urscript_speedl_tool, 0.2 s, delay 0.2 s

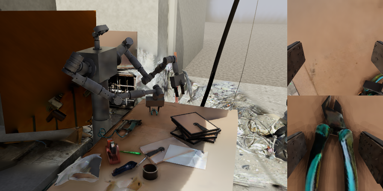R 88 855 1986, -2 85 52, 100 0 4, 62. L 301 709 1978, 20 97 -17, -64 0 -77, 78. Camera 875, 0 34 94, 100 0 0

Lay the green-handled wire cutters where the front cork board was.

speedl(in_tool([0.025, -0.002, -0.055, 0.00, -0.01, 0.02]), a=5) # right
rq_move(30) # right
speedl(in_tool([0.000, 0.000, 0.000, 0.00, 0.00, 0.00]), a=5) # left
rq_move(3) # left
